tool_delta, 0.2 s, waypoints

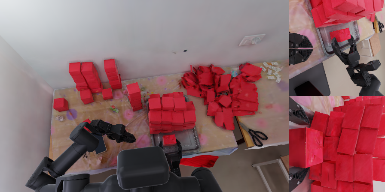R 135 1199 258, -13 28 95, 99 0 14, 90. L -84 1083 233, 69 71 -15, -22 0 -98, 4. Camera 1245, -2 90 43, 100 2 0

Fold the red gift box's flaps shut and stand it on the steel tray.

R499500500499500500501 L500500500500500499499
